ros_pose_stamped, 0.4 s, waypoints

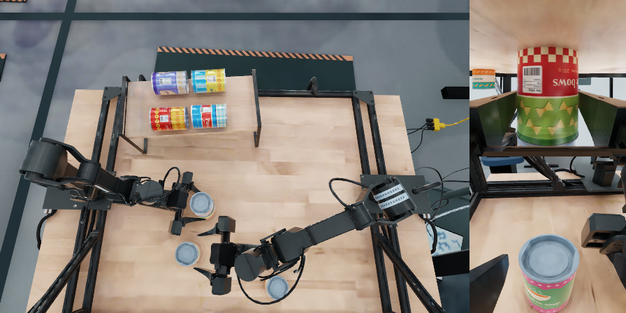R -176 104 120, 6 91 -40, 100 -6 1, 79. L -49 107 47, -13 -91 -38, 99 -14 0, 63. Camera -173 21 899, 33 -1 -95, 1 -100 1
right_pose: {position: {x: -0.1763, y: 0.1042, z: 0.1200}, orientation: {x: -0.610, y: -0.575, z: -0.399, w: 0.372}}
right_gripper: {position: 0.0788}
left_pose: {position: {x: -0.0490, y: 0.1070, z: 0.0474}, orientation: {x: 0.627, y: 0.547, z: -0.419, w: 0.363}}
left_gripper: {position: 0.0633}

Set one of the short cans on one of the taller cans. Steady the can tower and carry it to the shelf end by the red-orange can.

right_pose: {position: {x: -0.1849, y: 0.1144, z: 0.0970}, orientation: {x: -0.602, y: -0.573, z: -0.406, w: 0.381}}
right_gripper: {position: 0.0798}
left_gripper: {position: 0.0403}
